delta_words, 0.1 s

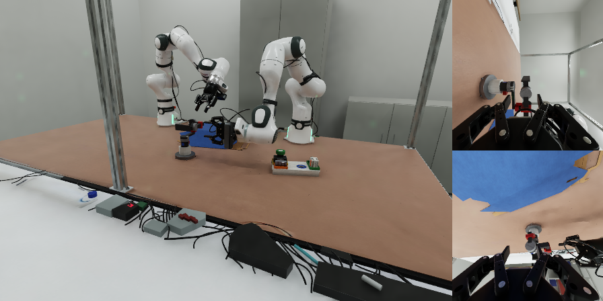R -145 267 1512, -39 77 -50, 80 1 -60, 68. L -103 319 1279, -94 0 35, 1 -100 1, 68. Camera 487, 0 32 95, 100 0 0

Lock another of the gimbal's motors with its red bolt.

R left 9 down 17 near 13 tipnear 6 ccw 12 tipleft 3 close 1 L right 2 up 4 away 4 cw 1
